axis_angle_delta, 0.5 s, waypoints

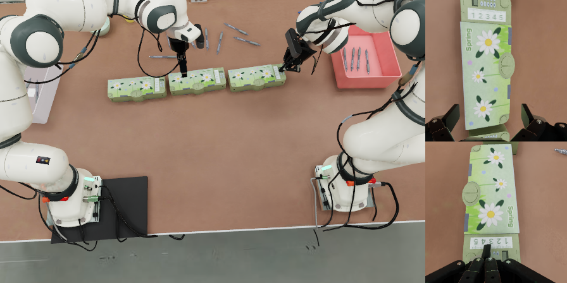R 469 -348 68, -5 47 -88, 99 11 0, 0. L 460 86 109, -27 -2 -96, -96 -10 27, 88. Camera -247 -3 1105, 35 -2 -94, -5 -100 0

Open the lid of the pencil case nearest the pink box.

right rotation: 0.17 0.19 -0.97 0.1
left position: -2.3 -17.4 -0.5; rotation: 0.11 -0.99 -0.02 40.0; gripper: 8.9
